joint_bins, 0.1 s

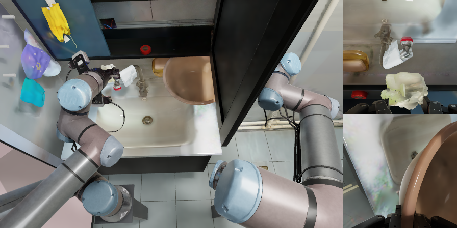R joints 64 -107 126 -114 -53 -2, 458 -203 249, 34 50 -80, 25 77 59, 16. L joints 52 -128 133 -142 -61 -24, 450 286 384, 81 -1 -59, 1 100 0, 50. Camera -98 32 1008, 48 1 -88, -2 -100 -2

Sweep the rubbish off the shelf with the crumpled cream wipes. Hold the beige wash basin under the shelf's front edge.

128 128 128 128 128 128 0 129 146 117 118 117 137 29
